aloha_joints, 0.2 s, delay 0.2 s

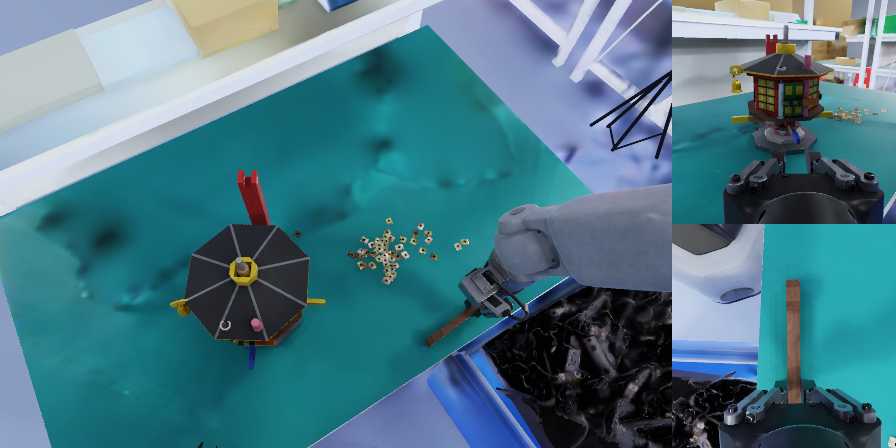R joints 55 57 -135 101 34 -3 -34, 394 -277 18, -3 5 -100, 88 48 0, 14. L joints -41 70 141 -124 -16 -30 12, 203 203 113, 90 -36 -23, -36 -93 3, 22. Camera 167 11 906, 45 -5 -89, -12 -99 0
[-0.714, 1.217, 2.459, -2.162, -0.272, -0.523, 0.207, 0.25, 0.965, 0.987, -2.348, 1.758, 0.592, -0.046, -0.585, 0.15]

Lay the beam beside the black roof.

[-0.714, 1.217, 2.459, -2.162, -0.272, -0.523, 0.207, 0.24, 1.078, 0.966, -2.364, 1.809, 0.605, -0.034, -0.651, 0.00]
